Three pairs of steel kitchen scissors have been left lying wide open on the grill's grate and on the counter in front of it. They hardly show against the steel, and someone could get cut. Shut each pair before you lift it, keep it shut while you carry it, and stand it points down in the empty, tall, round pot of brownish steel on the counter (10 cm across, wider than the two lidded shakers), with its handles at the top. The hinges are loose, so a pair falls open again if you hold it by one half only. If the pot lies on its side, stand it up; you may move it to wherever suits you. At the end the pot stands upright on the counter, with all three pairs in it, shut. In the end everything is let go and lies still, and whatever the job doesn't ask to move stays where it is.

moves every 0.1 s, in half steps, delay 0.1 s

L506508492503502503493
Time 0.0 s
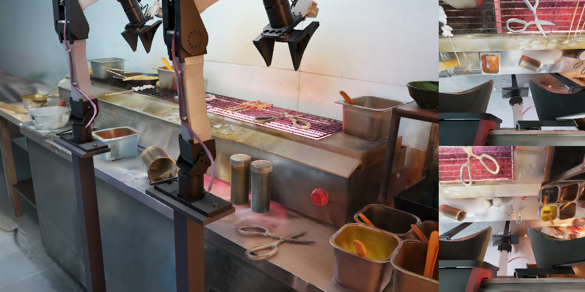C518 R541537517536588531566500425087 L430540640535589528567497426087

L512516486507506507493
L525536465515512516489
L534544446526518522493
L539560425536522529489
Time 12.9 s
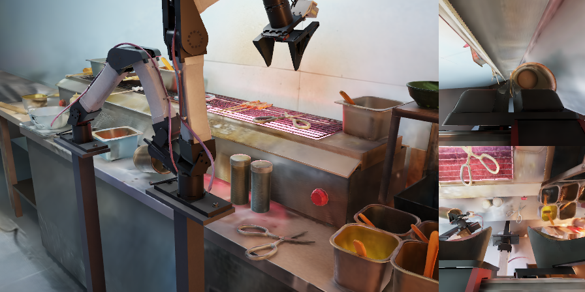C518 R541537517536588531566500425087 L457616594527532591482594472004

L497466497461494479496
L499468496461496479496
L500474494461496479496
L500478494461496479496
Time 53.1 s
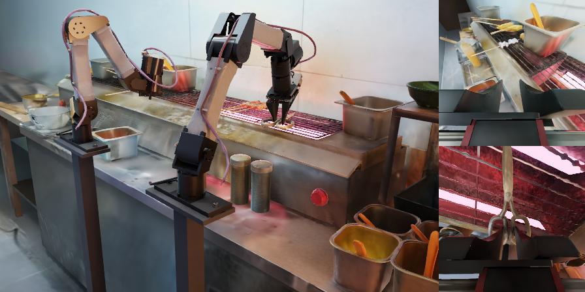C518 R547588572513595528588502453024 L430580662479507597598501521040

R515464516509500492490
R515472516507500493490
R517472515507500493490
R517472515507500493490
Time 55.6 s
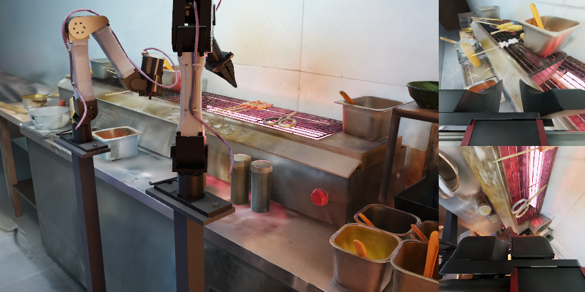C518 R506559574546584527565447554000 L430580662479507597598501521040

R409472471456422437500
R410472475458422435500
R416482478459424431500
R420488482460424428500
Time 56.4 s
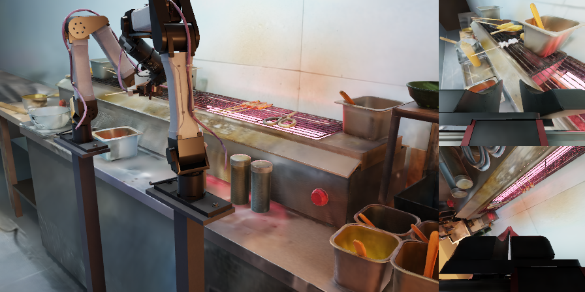C518 R475555571562563547473461588000 L430580662479507597598501521040

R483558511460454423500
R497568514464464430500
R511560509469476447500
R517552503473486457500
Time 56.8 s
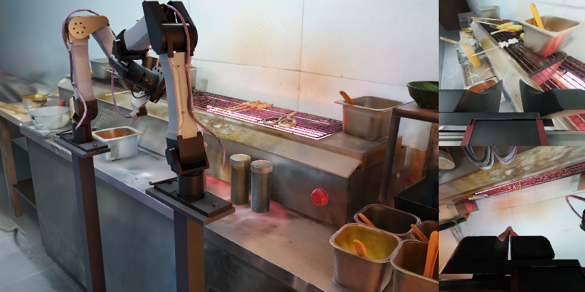C518 R471562574566550556445482581000 L430580662479507597598501521040

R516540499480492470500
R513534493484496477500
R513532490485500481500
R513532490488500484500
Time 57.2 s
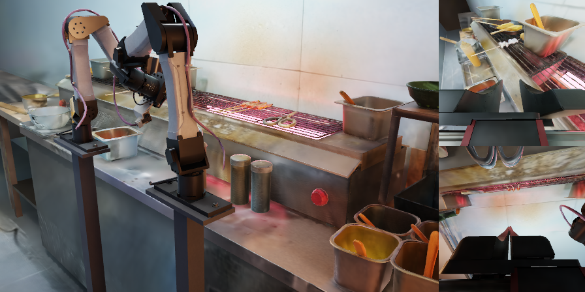C518 R471563575567547558439492578000 L430580662479507597598501521040

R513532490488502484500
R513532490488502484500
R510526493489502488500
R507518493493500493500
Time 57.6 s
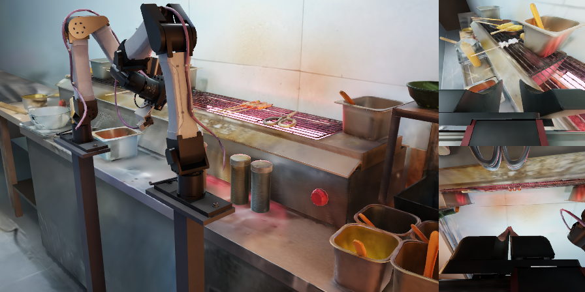C518 R472566574570545556439497579000 L430580662479507597598501521040

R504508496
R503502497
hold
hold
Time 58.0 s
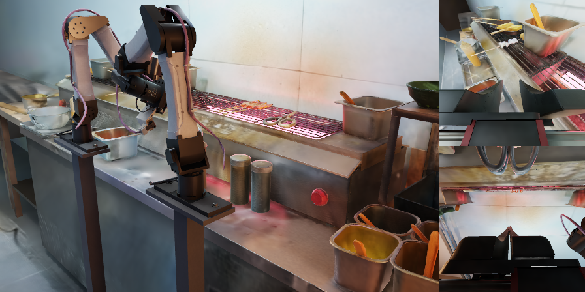C518 R473568574571545555438501579000 L430580662479507597598501521040

hold
R507498502506506506500
R516500502507512510500
R535502502518526522500
R549504508527540535500
R565504513541556549500
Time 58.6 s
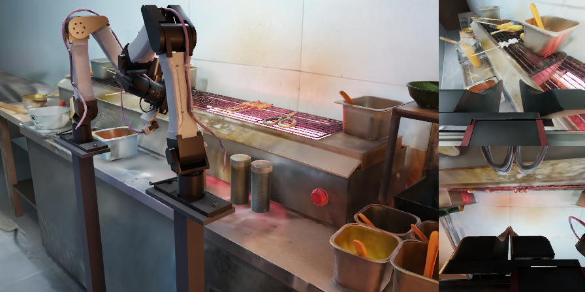C518 R477568573574546550445498583000 L430580662479507597598501521040

R572504515551566559500
R575510512556572562500
R573514510558574564500
R572518509559576565514
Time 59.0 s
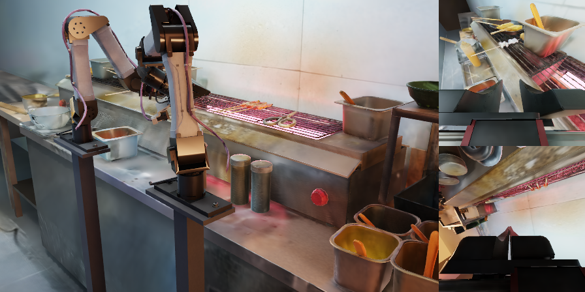C518 R492568574577554533479472594000 L430580662479507597598501521040

R569520509559578565509
R566520509558578564514
R563522512556578562506
R562524513556580562514
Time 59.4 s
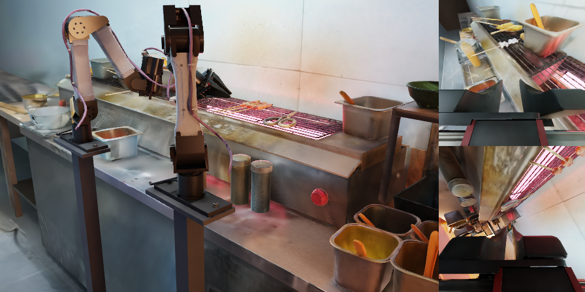C518 R508570575571568518528450582014 L430580662479507597598501521040

R560524514558580561510
R559522516558580561515
R555520517558578561510
R552520523558578561515
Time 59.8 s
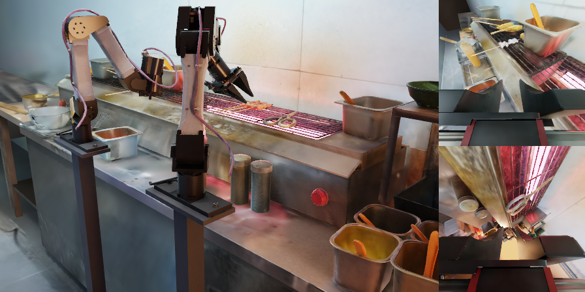C518 R525572574555583508574447542034 L430580662479507597598501521040

R549518525558578561510
R549518528558578561509
R547516530556578562500
R543518531554574559500
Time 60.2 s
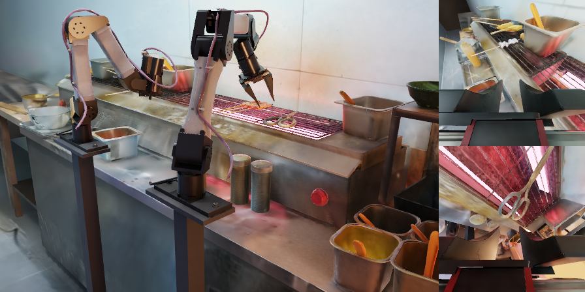C518 R540574573536593510593465494047 L430580662479507597598501521040

R539520532554570557500
R522532532545556548500
R512540533539544541500
R496536534529528528500
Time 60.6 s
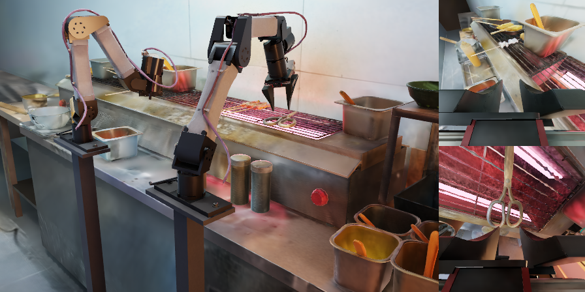C518 R550578573524595518590485460047 L430580662479507597598501521040

R478540523516514523500
R473528518509506519500
R478512518510504513500
R482502519510502510500
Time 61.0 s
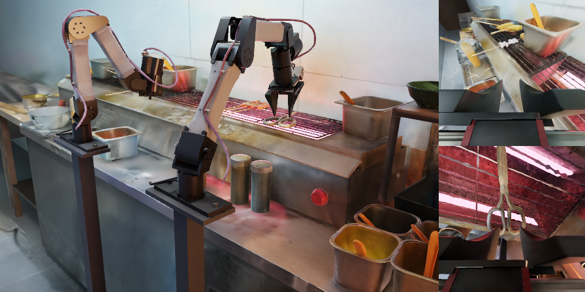C518 R550583574518596522588495452047 L430580662479507597598501521040

R484502518508502509500
R485502517508502509500
R487502515508502509500
R488502514507502507500
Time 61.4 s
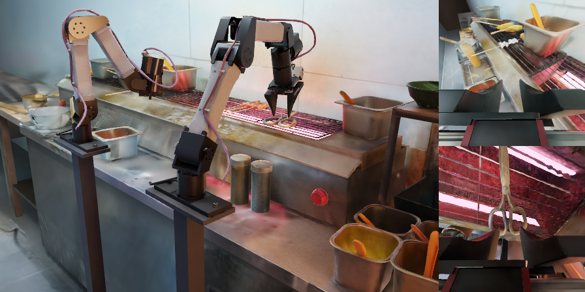C518 R550583575517596524587497451047 L430580662479507597598501521040

R491502508504502504500
R494502506
R497502503
hold
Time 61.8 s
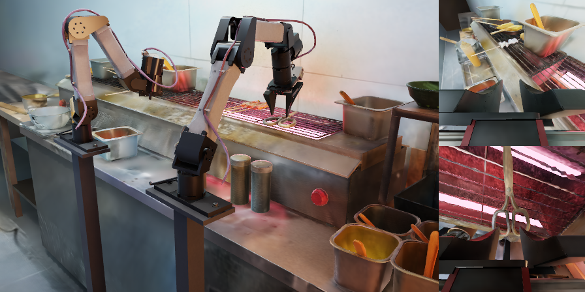C518 R549584576515595526587500450047 L430580662479507597598501521040

hold
hold
R504508504501494499500
R510518507503492497500
R507524504500492497500
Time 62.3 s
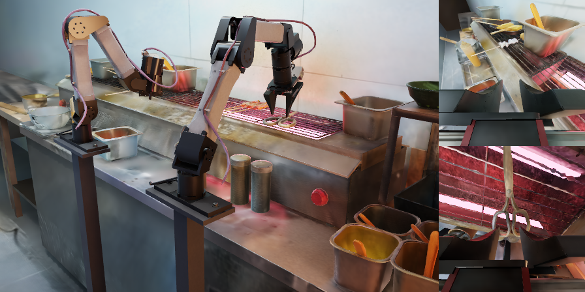C518 R549584577515595527587500450047 L430580662479507597598501521040

R504526499499492499500
R503522497499494499500
R503518497
R503508497
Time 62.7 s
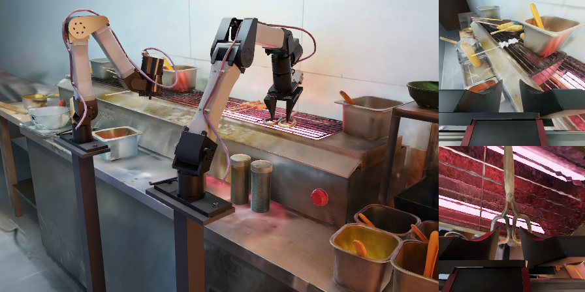C518 R549588578515595528587500451047 L430580662479507597598501521040

R503500497
R503500497
R503500497
R503500497
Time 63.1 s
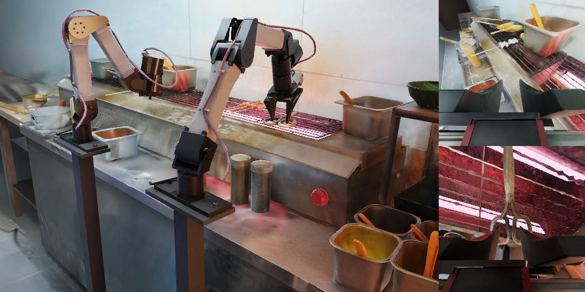C518 R550589578515595528588500452047 L430580662479507597598501521040

R503498497
R503498497
hold
hold
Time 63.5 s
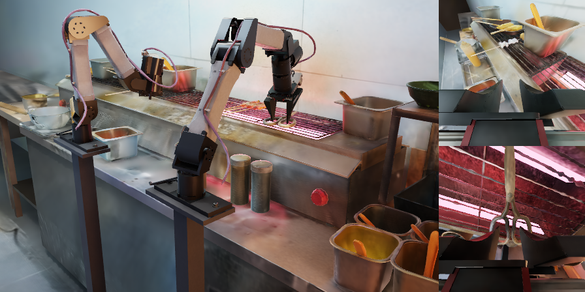C518 R550589578515595528588500453047 L430580662479507597598501521040

R503500497500500500484
R503502497499500501484
R501504499499500501490
R501508499
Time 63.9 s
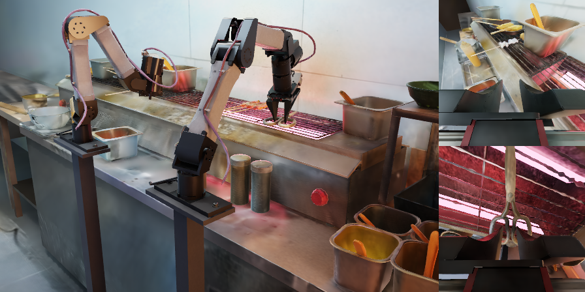C518 R550589577515595528589500454032 L430580662479507597598501521040

R500508500
R500508500
R500508500499502501469
R500508500499502501469
R499506499499502501477
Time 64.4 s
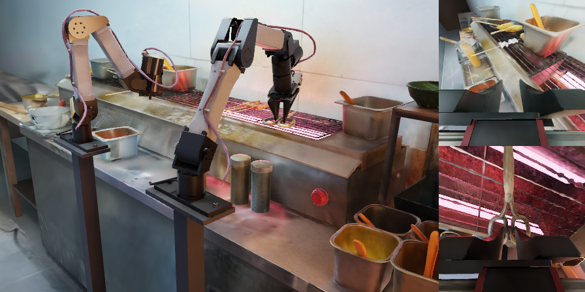C518 R550589578515595528589499454025 L430580662479507597598501521040

R499506499499502501477
R499498499499502501477
R497490497
R497478497
R499466496
R501466501
R508468512507502496490
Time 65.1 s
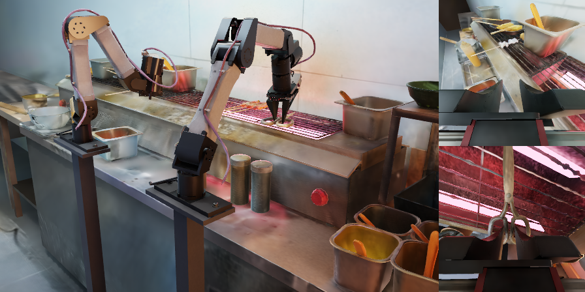C518 R548588575513596525589500454024 L430580662479507597598501521040

R510472513507502496490
R510474513507502496490
R510474513507502496490
R508474514507502496490
R505478511506500497490
